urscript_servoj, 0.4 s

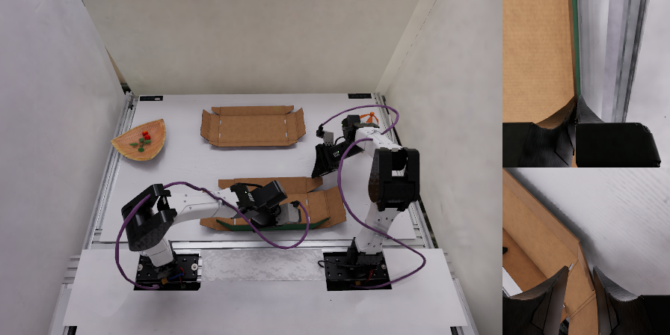R joints -1 110 75 -54 -42 -23, 320 -207 47, 3 66 -75, 40 -69 -60, 31. L joints -67 95 61 -32 10 21, 126 -16 33, 1 -42 -91, -100 -2 0, 3. Camera -181 18 937, 51 1 -86, 0 -100 -1
servoj([-0.0242, 1.9119, 1.3150, -0.9420, -0.7353, -0.3964]) # right
rq_move(164) # right
servoj([-1.1624, 1.6596, 1.0560, -0.5571, 0.1691, 0.3620]) # left
rq_move(248) # left

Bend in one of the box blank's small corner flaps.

servoj([-0.0086, 1.8602, 1.2661, -0.9244, -0.6903, -0.3392]) # right
rq_move(255) # right
servoj([-1.1624, 1.6592, 1.0557, -0.5570, 0.1706, 0.3616]) # left
rq_move(255) # left
